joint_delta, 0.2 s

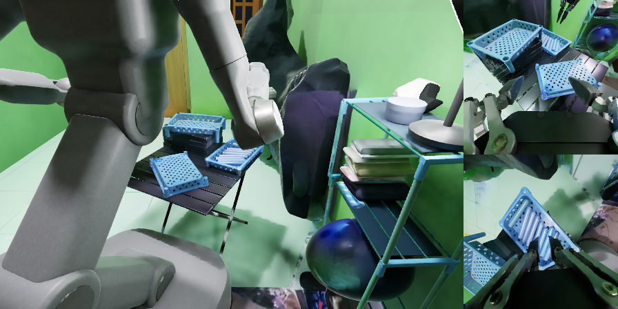R joints -56 67 19 98 114 -29 79, 443 -207 125, 25 17 -95, -68 -67 -30, 21. L joints 103 -56 -41 -112 -7 3 48, 275 191 183, 47 -67 -58, -82 -58 0, 88. Camera -524 -494 594, 82 31 -48, 35 -94 0

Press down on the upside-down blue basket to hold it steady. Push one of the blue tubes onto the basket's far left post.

R572552504410559567576499 L432512576563529454528500
